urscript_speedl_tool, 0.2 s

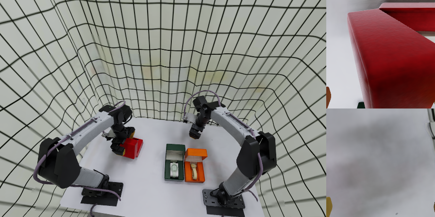R 213 662 430, -7 98 19, 43 -15 89, 93. L -184 664 321, 14 98 -14, 26 10 96, 94. Camera 793, 2 75 66, 100 -2 0

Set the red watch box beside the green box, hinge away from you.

speedl(in_tool([0.000, 0.000, 0.000, 0.00, 0.00, 0.00]), a=5) # right
rq_move(1) # right
speedl(in_tool([-0.001, -0.024, -0.002, 0.00, 0.00, 0.00]), a=5) # left
rq_move(0) # left
